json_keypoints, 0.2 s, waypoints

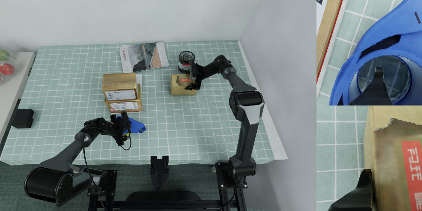R 463 -141 76, 13 61 -78, 99 -6 11, 77. L 209 186 49, 21 -35 -91, -95 -29 -11, 63. Camera -92 46 891, 46 -3 -89, -5 -100 1
{"right": {"points": [447.9, -213.8, 170.3, 415.0, -137.4, 71.1, 511.1, -143.6, 81.8]}, "left": {"points": [182.9, 227.9, 158.8, 169.2, 173.8, 44.7, 247.8, 198.0, 53.9]}}

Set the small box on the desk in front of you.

{"right": {"points": [440.2, -211.7, 180.6, 420.2, -136.2, 82.6, 491.3, -140.7, 90.9]}, "left": {"points": [182.8, 227.6, 158.5, 168.8, 173.6, 44.5, 247.9, 197.8, 53.7]}}
